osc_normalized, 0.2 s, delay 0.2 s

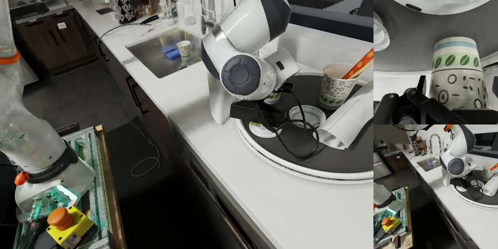R 673 -60 76, 66 48 -58, -58 81 0, 88. Camera 258 -495 473, 20 71 -67, 90 -40 -16

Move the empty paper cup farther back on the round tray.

[-0.001, 0.000, 0.003, 0.004, 0.004, -0.001, -0.80]
